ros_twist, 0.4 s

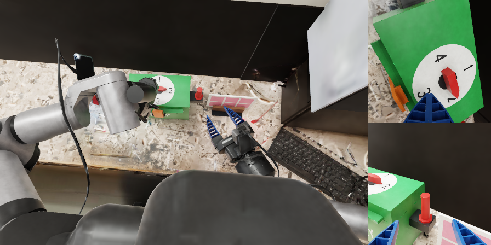R 351 -69 188, 82 53 -19, 54 -84 0, 59. L 390 142 194, 40 -9 -91, 89 -23 41, 0. Camera 125 17 914, 26 2 -97, 8 -100 0

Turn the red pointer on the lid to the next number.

right_twist: {linear: {x: 0.000, y: 0.000, z: 0.000}, angular: {x: 0.00, y: 0.00, z: 0.00}}
right_gripper: {position: 0.060}
left_twist: {linear: {x: 0.015, y: 0.004, z: -0.002}, angular: {x: 0.03, y: 0.09, z: 0.25}}
left_gripper: {position: 0.000}
